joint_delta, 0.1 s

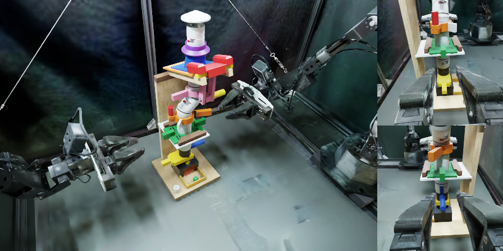R joints -68 13 45 -76 -82 31, 236 -139 180, -11 99 0, 99 11 0, 29. L joints 54 6 57 51 -72 -21, 209 118 182, 11 -99 1, -99 -11 0, 29. Camera -225 189 633, 67 -32 -67, -42 -91 1

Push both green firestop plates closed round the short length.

R500500500500500500501 L499504498498501502501
